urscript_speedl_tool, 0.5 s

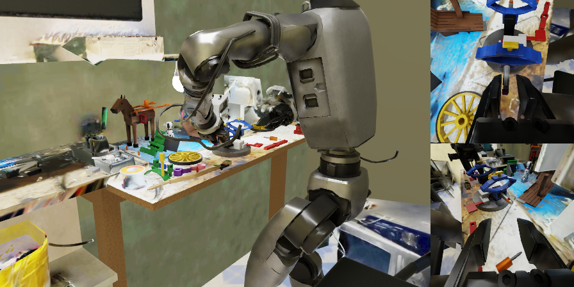R 143 249 1014, -84 31 -46, -48 1 88, 37. L 12 255 858, 32 69 65, 90 -1 -43, 21. Camera 302, 0 29 96, 100 0 0

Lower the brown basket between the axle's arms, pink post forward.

speedl(in_tool([0.000, 0.000, 0.000, 0.00, 0.00, 0.00]), a=5) # right
rq_move(139) # right
speedl(in_tool([0.013, 0.001, -0.044, 0.00, 0.01, 0.00]), a=5) # left
rq_move(187) # left
